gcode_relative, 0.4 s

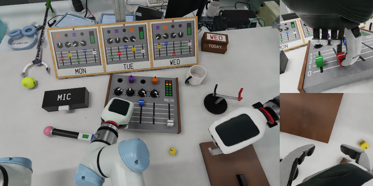R 208 -320 149, 0 0 -100, -26 97 0, 51, tips 30 98 209, 31 162 208, 11 102 144, -14 105 142, -31 108 141. L 385 35 67, 2 -2 -100, 98 -18 2, 25, tips -29 99 210, -31 138 211, -14 98 148, 10 103 143, 26 109 141. Camera 157 -4 779, 46 -5 -89, -12 -99 0

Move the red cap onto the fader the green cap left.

T1 G91 G1 X0.0 Y0.0 Z0.0 A0.0 B0.0 C0.0 S53.1
T2 G91 G1 X0.1 Y-0.2 Z-4.0 A0.0 B0.0 C0.0 S9.8
